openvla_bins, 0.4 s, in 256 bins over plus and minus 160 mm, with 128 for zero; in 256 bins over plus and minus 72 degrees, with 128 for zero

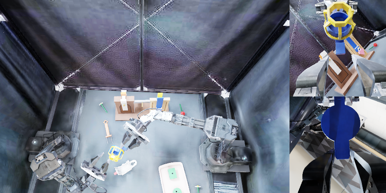R -100 249 968, -67 75 3, 70 61 37, 25. L -203 315 1046, 67 -74 -6, 70 60 38, 41. Camera 1267, 1 -44 -90

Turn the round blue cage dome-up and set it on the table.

128 128 128 128 128 128 0 137 120 127 128 128 128 166
